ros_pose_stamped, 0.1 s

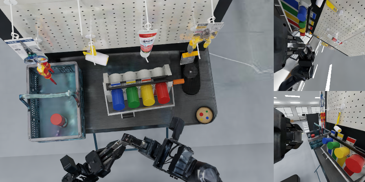R 410 29 299, 38 76 -53, -26 -46 -85, 34. L 392 61 289, 57 -78 26, -78 -41 47, 14. Camera 280 4 1603, 22 -1 -97, -4 -100 0
right_pose: {position: {x: 0.4102, y: 0.0292, z: 0.2994}, orientation: {x: -0.849, y: 0.213, z: -0.108, w: 0.472}}
right_gripper: {position: 0.0337}
left_pose: {position: {x: 0.3918, y: 0.0612, z: 0.2894}, orientation: {x: 0.595, y: -0.132, z: 0.595, w: 0.525}}
left_gripper: {position: 0.0138}

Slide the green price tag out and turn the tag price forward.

right_pose: {position: {x: 0.4101, y: 0.0294, z: 0.2993}, orientation: {x: -0.849, y: 0.213, z: -0.108, w: 0.472}}
right_gripper: {position: 0.0562}
left_gripper: {position: 0.0000}
